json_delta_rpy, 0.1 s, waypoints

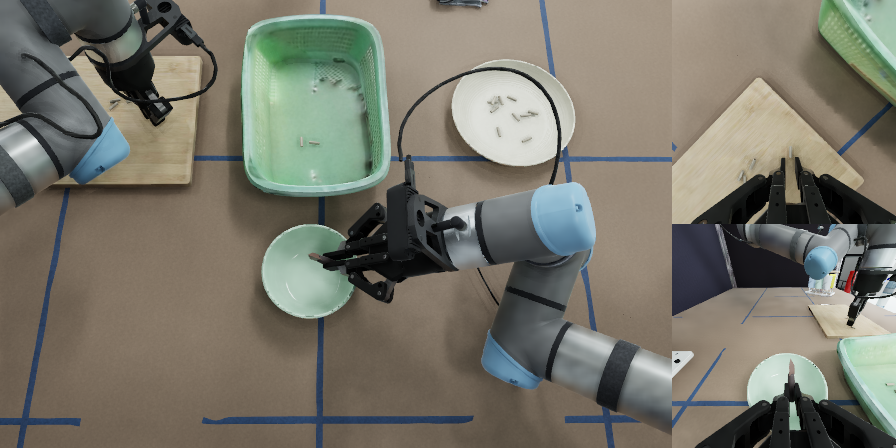R 401 -25 79, 1 82 -57, 100 -1 0, 11. L 658 259 36, -1 0 -100, -71 -70 0, 17. Camera 189 -18 796, 35 -1 -94, -1 -100 1

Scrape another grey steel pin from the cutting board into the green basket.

{"right": {"position": {"x": 0.2, "y": 0.0, "z": 0.5}, "rotation": {"roll": 0.1, "pitch": 0.2, "yaw": -0.1}, "grip": 0.00}, "left": {"position": {"x": 2.5, "y": -3.9, "z": -7.7}, "rotation": {"roll": 0.1, "pitch": 0.2, "yaw": -0.7}}}
